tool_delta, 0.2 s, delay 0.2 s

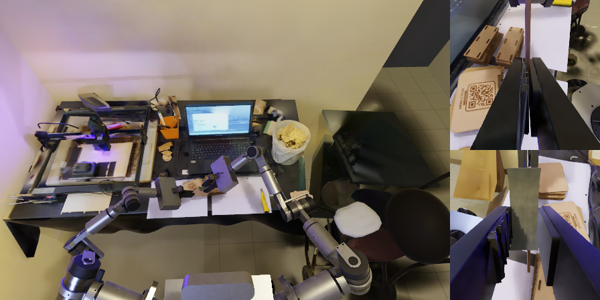R -78 1115 544, -69 69 -22, -31 0 95, 21. L -154 1144 524, 77 59 25, 31 1 -95, 2. Camera 1263, 1 83 56, 100 -1 0

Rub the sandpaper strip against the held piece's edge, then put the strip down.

R507499501500500500496 L504502501500501500498
